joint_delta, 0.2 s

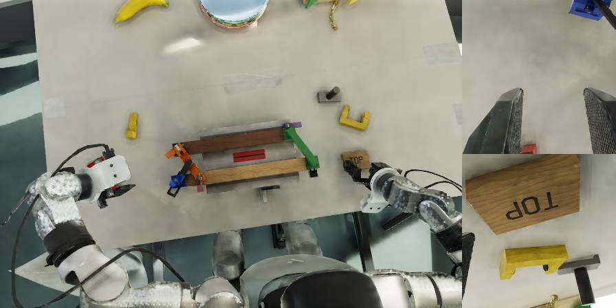R joints 5 -85 1 -25 -59 -35 34, 242 -236 53, 50 11 -86, 13 97 20, 78. L joints -107 93 -131 41 -68 -23 -86, 250 314 163, 15 -48 -87, -96 -29 0, 31. Camera 176 101 833, 16 -2 -99, -10 -99 0

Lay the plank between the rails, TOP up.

R440481551487429459504501 L500500500500500500500501
